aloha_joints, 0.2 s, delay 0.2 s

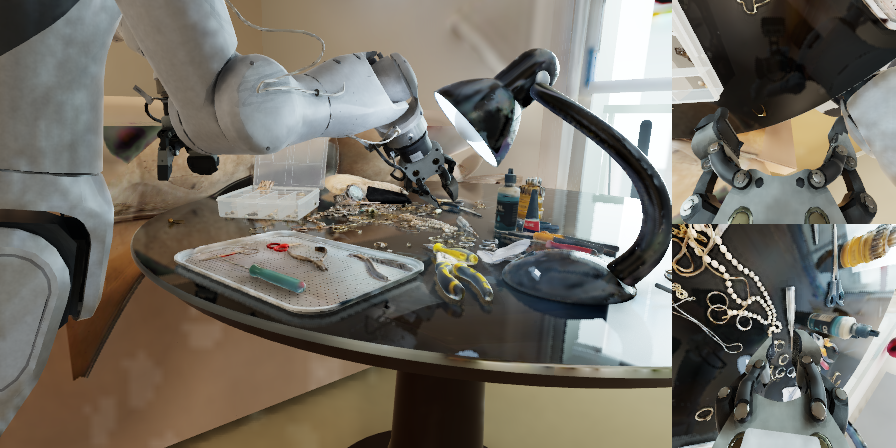R joints -54 -92 75 -75 -118 -32 61, 591 -153 61, 61 -7 -79, 62 -57 53, 23. L joints 5 -41 18 -132 13 32 -67, 219 135 94, 0 -7 -100, -79 -61 4, 120. Camera -97 -686 198, 62 76 -21, 78 -63 1
[0.079, -0.714, 0.308, -2.305, 0.232, 0.558, -1.161, 1.00, -0.950, -1.613, 1.307, -1.301, -2.064, -0.550, 1.065, 0.19]

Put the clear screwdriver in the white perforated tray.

[0.079, -0.715, 0.310, -2.306, 0.232, 0.558, -1.159, 1.00, -0.838, -1.634, 1.292, -1.123, -2.084, -0.536, 1.045, 0.18]
